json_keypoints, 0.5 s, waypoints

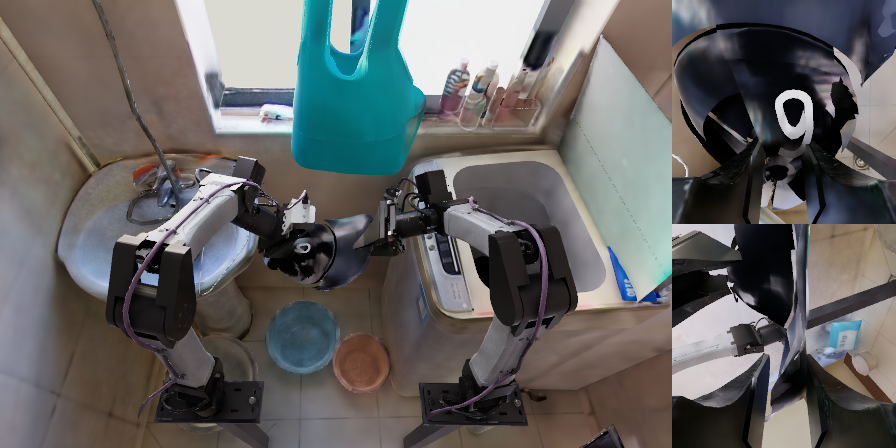R 301 -43 912, 6 90 -44, -3 -44 -90, 28. L 299 112 901, 0 -71 -70, -100 0 0, 28. Camera -160 24 1664, 57 -1 -82, 1 -100 1
{"right": {"points": [293.8, -150.2, 964.9, 301.7, -32.2, 933.5, 300.2, -53.2, 890.6]}, "left": {"points": [299.1, 197.8, 984.9, 274.5, 112.2, 900.9, 322.9, 112.1, 900.7]}}

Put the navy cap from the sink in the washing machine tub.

{"right": {"points": [295.8, -150.4, 967.8, 302.5, -37.4, 926.6, 302.4, -45.8, 908.5]}, "left": {"points": [299.0, 197.5, 984.9, 288.5, 111.5, 901.3, 308.5, 111.5, 901.2]}}
